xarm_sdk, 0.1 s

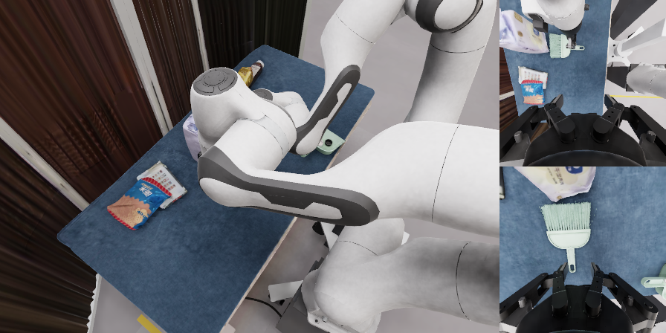R 377 61 77, 0 0 -100, -10 -99 0, 48. L 329 255 299, 1 -1 -100, -100 -3 -1, 85. Camera 75 522 936, 32 -45 -83, -81 -58 0
right.set_servo_cartesian([376.5, 61.4, 77.0, -179.9, -0.1, -5.8])
right.set_gripper_position(482)
left.set_servo_cartesian([329.1, 254.7, 299.3, -179.6, -0.8, -88.1])
left.set_gripper_position(849)

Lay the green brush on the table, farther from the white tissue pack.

right.set_servo_cartesian([380.6, 71.0, 76.2, -180.0, -0.1, -4.2])
